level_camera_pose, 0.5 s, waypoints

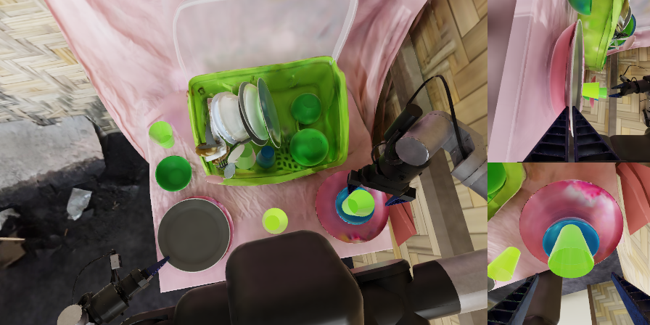R 345 881 124, -8 97 -24, 96 1 -29, 103. L -238 1030 -45, 71 24 66, 18 -97 16, 7. Camera 1076, 0 97 25, 100 0 0
R586720281492597476596501471103 L440757239571524566518403516007

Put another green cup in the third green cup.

L436758235571525566519403516022
